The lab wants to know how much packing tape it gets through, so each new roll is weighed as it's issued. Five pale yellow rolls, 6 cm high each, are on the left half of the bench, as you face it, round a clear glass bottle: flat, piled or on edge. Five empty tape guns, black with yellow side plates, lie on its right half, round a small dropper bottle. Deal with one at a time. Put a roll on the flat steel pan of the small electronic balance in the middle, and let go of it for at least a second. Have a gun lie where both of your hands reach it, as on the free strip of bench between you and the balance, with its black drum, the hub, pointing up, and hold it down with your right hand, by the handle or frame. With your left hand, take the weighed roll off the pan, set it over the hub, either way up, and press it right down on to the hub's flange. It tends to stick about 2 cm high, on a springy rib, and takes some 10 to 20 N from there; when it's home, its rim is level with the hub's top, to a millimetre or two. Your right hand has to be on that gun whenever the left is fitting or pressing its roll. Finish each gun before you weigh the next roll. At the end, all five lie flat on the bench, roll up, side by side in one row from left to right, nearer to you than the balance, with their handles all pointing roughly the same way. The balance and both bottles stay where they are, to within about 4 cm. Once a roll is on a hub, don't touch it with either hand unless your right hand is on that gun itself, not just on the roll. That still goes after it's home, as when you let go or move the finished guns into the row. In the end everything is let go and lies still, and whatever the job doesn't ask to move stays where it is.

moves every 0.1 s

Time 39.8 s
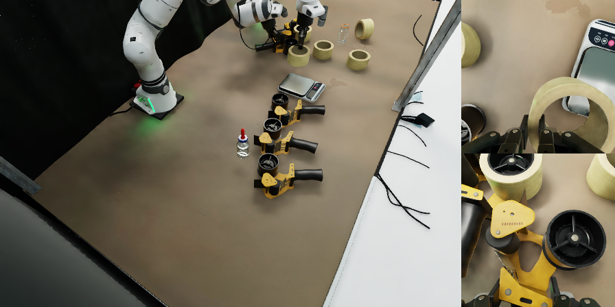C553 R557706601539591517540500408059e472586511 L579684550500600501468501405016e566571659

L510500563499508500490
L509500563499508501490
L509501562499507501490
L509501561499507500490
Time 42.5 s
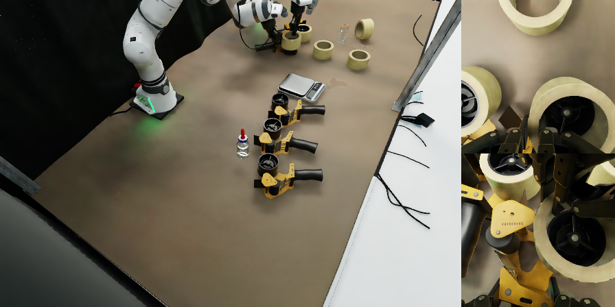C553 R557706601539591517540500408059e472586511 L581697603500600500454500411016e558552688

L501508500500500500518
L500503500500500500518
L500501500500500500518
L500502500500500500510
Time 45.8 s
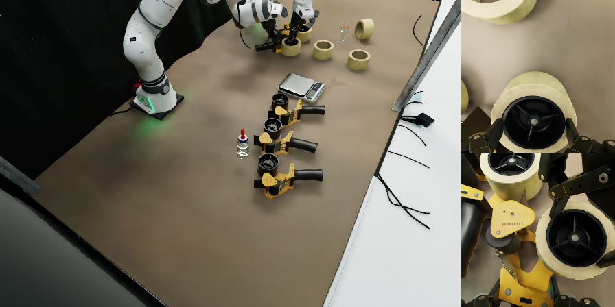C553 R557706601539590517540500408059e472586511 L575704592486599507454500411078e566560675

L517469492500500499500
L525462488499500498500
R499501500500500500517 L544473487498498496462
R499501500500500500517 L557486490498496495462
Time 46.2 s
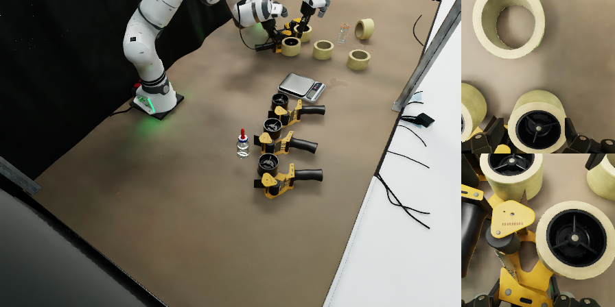C553 R557706601539591517540500408062e472586511 L590691588490599504457500410071e566557679

R499501500500500500517 L564501501498490494465
R501498500499500500511 L562508509498487494475
R499485498 L551512513498488495484
R493478496 L542511511499489496493
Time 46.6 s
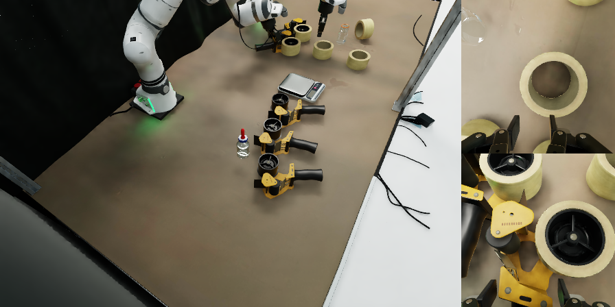C553 R556704601539591517539500408076e471585510 L614694592497600501473500404040e572559679

R491468495 L527509505500493497500
R494464493500501500500 L517507502500496497500
R498473480500512502505 L506502500
R499484467499522503505 L502499500
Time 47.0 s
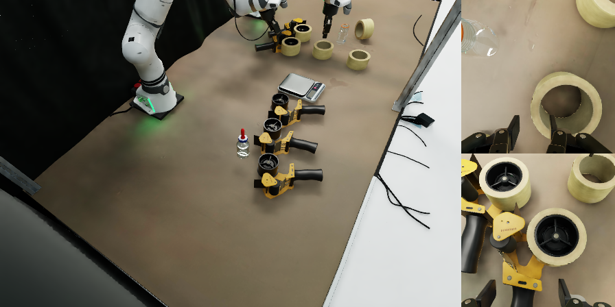C553 R555692595539591512528501404079e464576507 L621697593500600501479501402040e574561678

R501494455499529503500
R503497450499534503500
R503499446499536504500
R503498449500535504500
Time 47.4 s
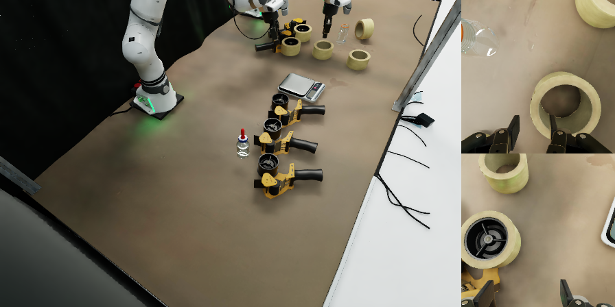C553 R557691573535593492477500403081e459570506 L621697593500600501479501402040e574561678

R502498449501535504500
R502498448501535504500
R503498448502535503500
R504498449502536503500
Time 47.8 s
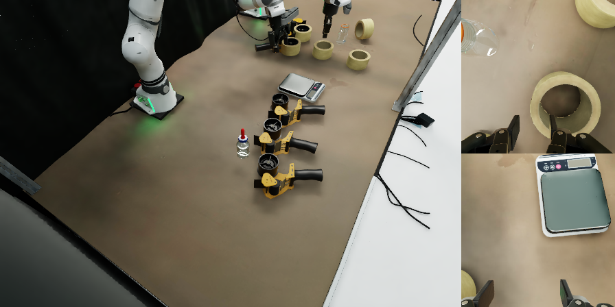C553 R558690551522595479430500428081e458569504 L621696593500600501479501402040e574561678

R503499450503535503500
R503498450503535503500
R503498450504535502500
R502498450503535501500
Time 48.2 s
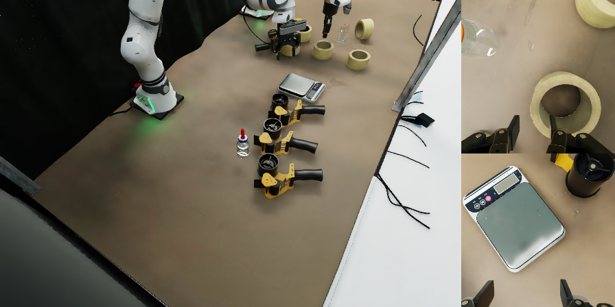C553 R560690529507597476403500475081e459569499 L620696593500600501479501402040e574561678

R503498450504535501500
R503498451504535501500
R504498450504535500500
R504499451503535499500
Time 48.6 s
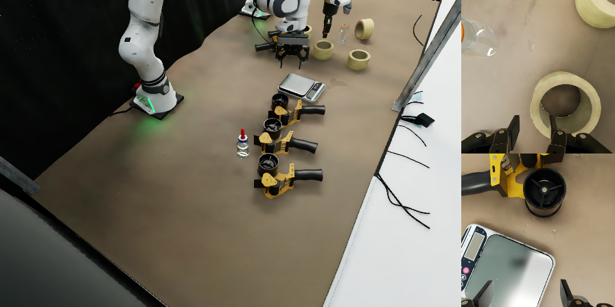C553 R561689507495598481404501528081e459569493 L620696593500600501479501402040e574561678

R504500452504535499500
R504499452504535499500
R504499450504535498500
R504500451503535498500
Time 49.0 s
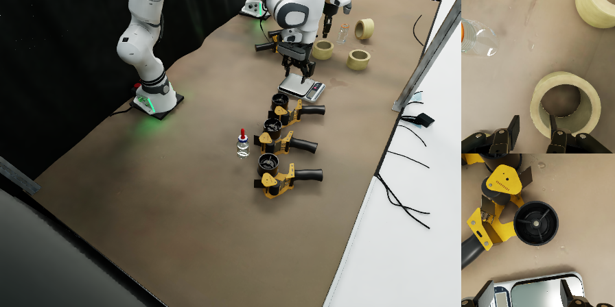C553 R563689485490599491433500574081e460570487 L621696593500600501479501402040e574561678

R505502452502535497500
R506505452502535497500
R505507460502530497500e506506498
R504508466501524497500e506506502
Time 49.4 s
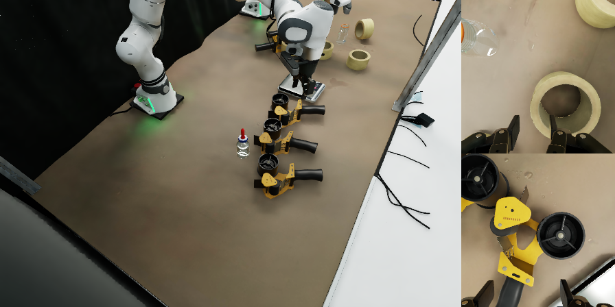C553 R564691466492600498475500597081e462572482 L621696593500600501479501402040e574561678

R504505480500516498500
R502505488500511499500
R501502493501505500500
R501501498e502501505
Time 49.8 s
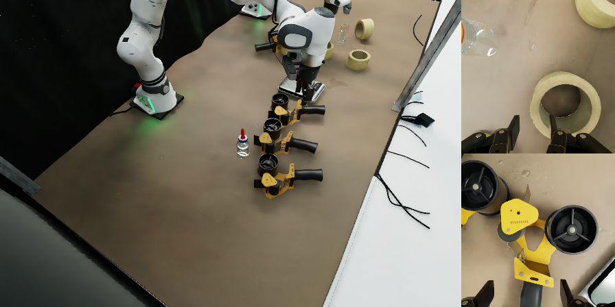C553 R565692460493600499488500599081e463573483 L621696593500600501479501402040e574561678

R501500502e501500507
R500500502
hold
R499500498
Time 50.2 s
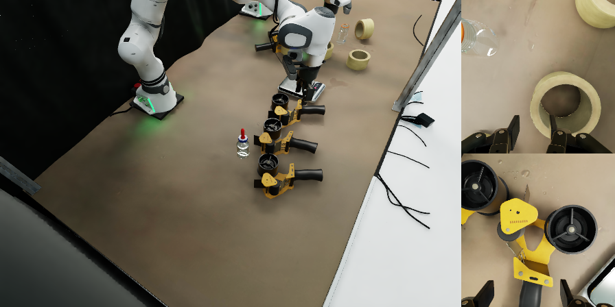C553 R565692461493600499488500599081e463573484 L621696593500600501479501402040e574561678

hold
R500500502
hold
hold
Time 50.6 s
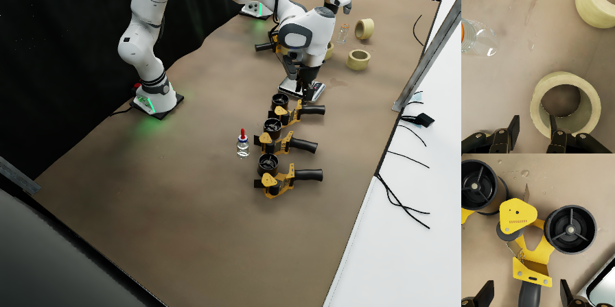C553 R565692461493600499488500599081e464573484 L621696593500600501479501402040e574561678

hold
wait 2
R500510502 L502509501
R500520504 L503518501
R501527504 L503524500
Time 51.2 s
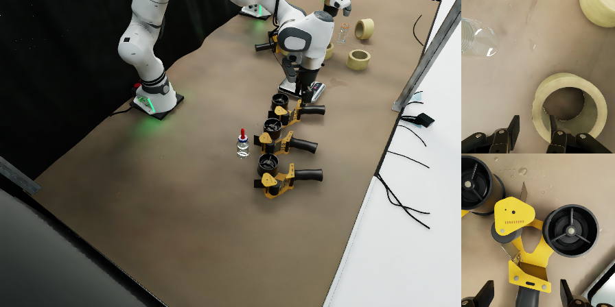C553 R565696462492600499488500599081e465574484 L621699594500600501479501402040e575562677

R501526502e511511513 L502523498
R501519501e509508515 L501517498
R501515501 L501514499
R501508500499500499460 L500508499499500500460
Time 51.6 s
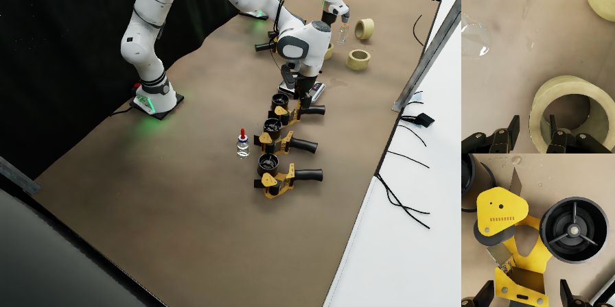C553 R565705463492600499488500599079e469578489 L621707594500600501479501402039e578565673

R500502496500501499460 L500503499499500500460
R500499499500500500460e501500510 L500500499499500500462
R499500501500500500460e501501513 L500500500500500500472
R500500501500500500460 L500500500500500500481
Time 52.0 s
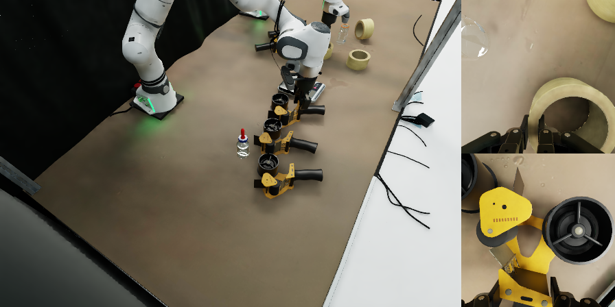C553 R565705462493600499488500599059e469579491 L622708593500600500479500402015e578565673

R501500501500500500460 L499500500500500501485
R500491500500500500460 L499491500500500501485
R500483500e495495513 L499482500500500500485
R500467501e490488515 L501468499
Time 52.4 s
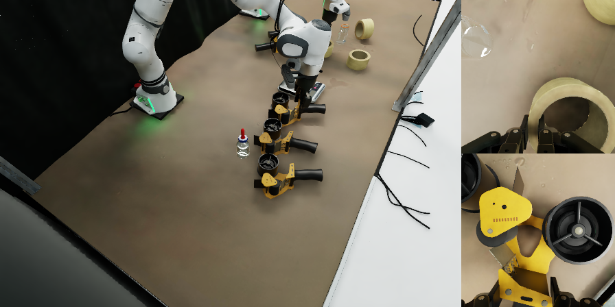C553 R565703462493600498488501599059e469578492 L622705593500600500479500402015e577564674

R499457502 L500463500
R499457501 L499472500
R498462497 L499483500
R499475499 L500495499
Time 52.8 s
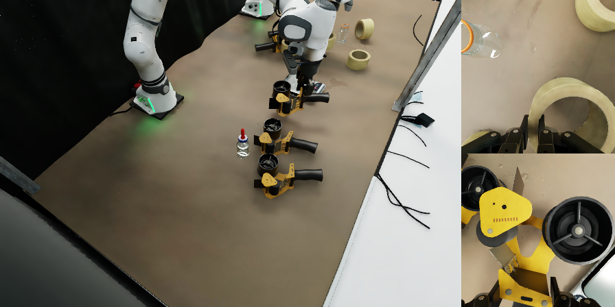C553 R565686462493600499488500599059e463572494 L621693594500600501479501402015e573560679

R500483501e496497511 L500498499
R499492501e499499512 L501498499
R500495502 L500498499
R501498501 L500498499
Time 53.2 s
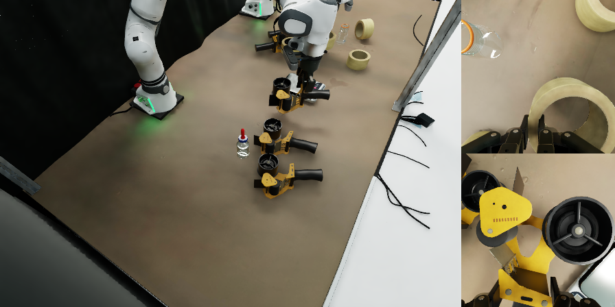C553 R565684463493600498488501599059e462572496 L621693594500600501479501402015e573560679

R500497499 L500498499
R501497501
R501497502
R500498501
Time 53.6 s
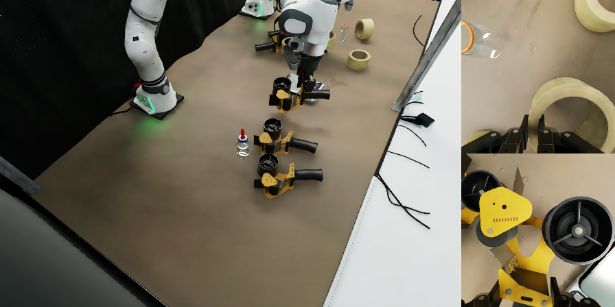C553 R565683462493600499488501599059e462572496 L621693593500600500479500402015e573560679

hold
hold
hold
hold
